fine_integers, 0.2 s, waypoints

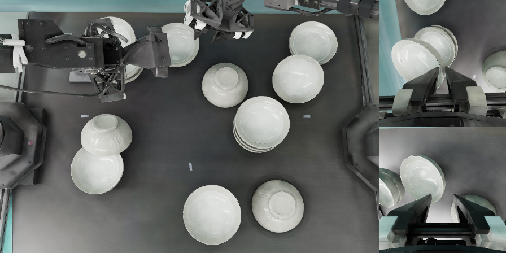R 250 -27 87, 0 40 -92, 0 -92 -40, 38. L 153 170 143, 38 8 -92, -91 -15 -39, 10. Camera -162 -4 799, 26 1 -96, 1 -100 -1
25028,-2674,8662,-27333,-22,-14,3787,15273,16960,14295,-21465,18141,-3495,960

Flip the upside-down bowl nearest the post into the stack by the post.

25085,-2507,8331,-27340,-30,-9,3764,15351,16780,13858,-21522,18097,-3541,0
